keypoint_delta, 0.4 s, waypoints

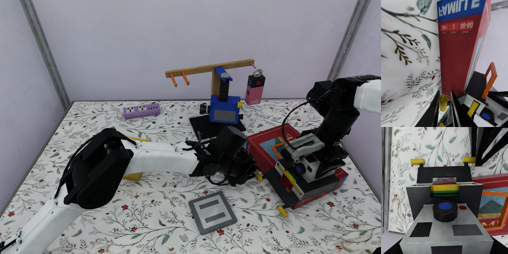R 322 521 438, -14 99 -2, -33 -2 94, 70. L 193 597 479, 75 60 27, 55 -80 24, 20. Camera 647, -1 65 76, 100 1 0

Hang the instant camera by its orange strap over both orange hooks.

R496511504499497508501501479 L521452506514460506530460515
